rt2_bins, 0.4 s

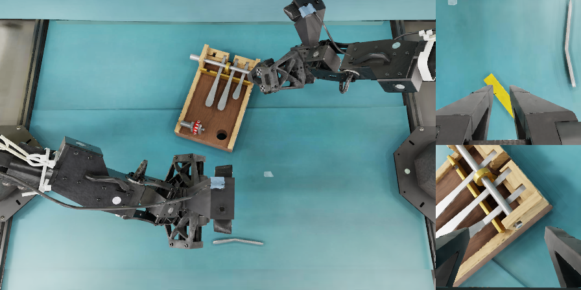R 205 -91 79, 34 60 -73, 53 -76 -38, 60. L -65 12 78, 6 -52 -85, -100 2 -8, 13. Camera -134 -1 685, 28 1 -96, 1 -100 0

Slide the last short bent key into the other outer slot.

0 130 122 128 142 98 152 22 91 122 122 168 135 143 210
